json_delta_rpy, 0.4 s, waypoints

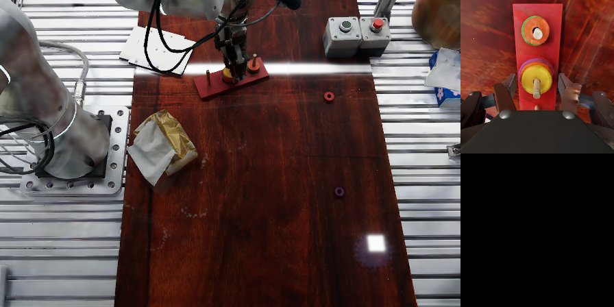R 359 196 43, 1 0 -100, 37 -93 1, 54. Camera 360 -353 847, -1 38 -93, 100 0 0

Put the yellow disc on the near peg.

{"arm": {"position": {"x": -2.0, "y": 0.1, "z": -4.0}, "rotation": {"roll": 0.2, "pitch": 0.5, "yaw": -0.3}, "grip": 0.58}}
